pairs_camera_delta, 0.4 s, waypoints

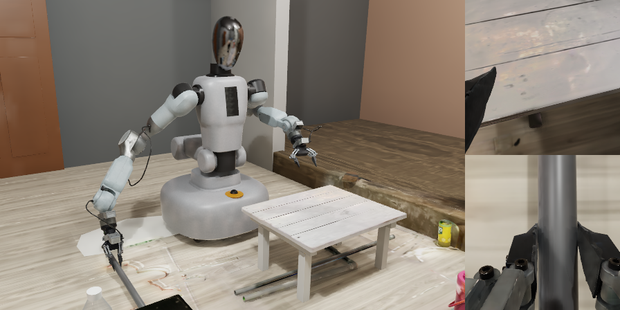R -497 487 1776, 25 95 -17, -86 14 -50, 27. L 389 60 2117, 23 79 -57, -96 7 -28, 92. Camera 1014, 0 -97 -26

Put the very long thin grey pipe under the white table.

R: position x=+143 y=-2 z=-1 rotation rx=-0.6 ry=-21.4 rz=-6.7 grip=-27
